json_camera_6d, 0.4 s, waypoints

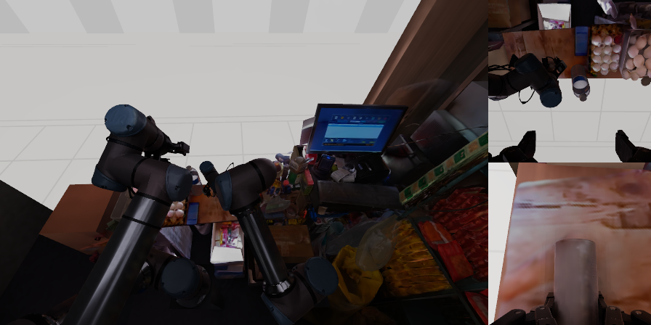R -141 210 1281, 21 61 77, 9 77 -63, 46. L -271 -36 733, 0 19 98, -100 2 -1, 87. Camera 1161, 1 -64 -77
{"right": {"position": [-0.141, 0.210, 1.281], "rotation": [0.973, -0.203, -0.108, 0.090, 0.768, -0.634], "gripper": 0.046}, "left": {"position": [-0.271, -0.036, 0.733], "rotation": [0.018, 0.982, -0.190, -1.000, 0.017, -0.005], "gripper": 0.087}}

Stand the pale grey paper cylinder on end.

{"right": {"position": [-0.142, 0.223, 1.258], "rotation": [0.909, 0.112, -0.402, -0.342, 0.752, -0.564], "gripper": 0.007}, "left": {"position": [-0.271, -0.036, 0.733], "rotation": [0.018, 0.982, -0.190, -1.000, 0.017, -0.005], "gripper": 0.087}}
